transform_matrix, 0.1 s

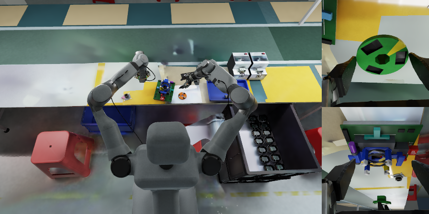R 633 -139 151, 15 59 -79, -97 23 -1, 77. L 687 152 171, 35 5 -94, -14 99 1, 70. Camera -160 26 1257, 47 -1 -88, -2 -100 0
right matrix: -0.175 -0.974 0.146 0.633 -0.775 0.227 0.589 -0.139 -0.607 -0.010 -0.795 0.151; gripper: 0.077
left matrix: -0.927 -0.138 0.349 0.687 -0.127 0.990 0.055 0.152 -0.353 0.007 -0.936 0.171; gripper: 0.070

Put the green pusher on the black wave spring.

right matrix: -0.177 -0.973 0.146 0.633 -0.775 0.229 0.589 -0.140 -0.607 -0.009 -0.795 0.151
left matrix: -0.928 -0.107 0.358 0.687 -0.097 0.994 0.045 0.133 -0.361 0.007 -0.933 0.173; gripper: 0.054
